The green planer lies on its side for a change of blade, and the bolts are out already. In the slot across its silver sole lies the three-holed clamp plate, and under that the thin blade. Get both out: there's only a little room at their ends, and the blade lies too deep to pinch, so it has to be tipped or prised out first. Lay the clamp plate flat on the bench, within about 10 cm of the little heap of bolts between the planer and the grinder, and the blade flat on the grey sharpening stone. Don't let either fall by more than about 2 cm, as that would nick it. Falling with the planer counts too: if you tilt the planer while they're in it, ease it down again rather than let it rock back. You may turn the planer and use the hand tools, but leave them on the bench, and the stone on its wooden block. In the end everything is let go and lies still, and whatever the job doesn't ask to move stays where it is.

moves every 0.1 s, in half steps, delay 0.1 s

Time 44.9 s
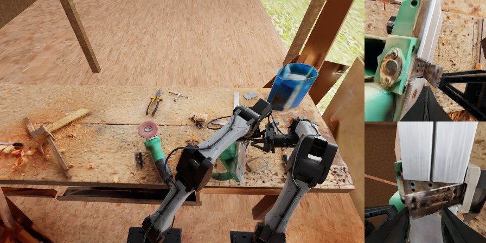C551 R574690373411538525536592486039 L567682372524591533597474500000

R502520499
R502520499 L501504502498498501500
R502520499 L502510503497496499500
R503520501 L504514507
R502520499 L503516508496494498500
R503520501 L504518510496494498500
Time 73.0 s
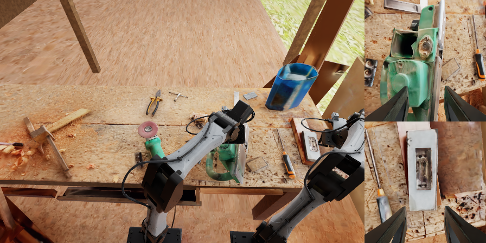C551 R652685365507594532597501477046 L549669362532586541595472484044

hold
hold
hold
hold
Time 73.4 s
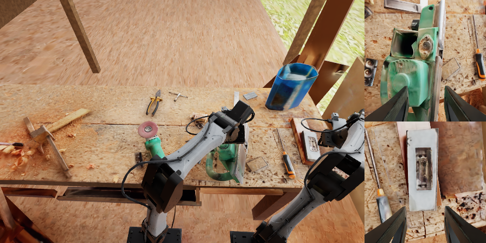C551 R652686365507594532597501477046 L549669362532585541595472484044

done
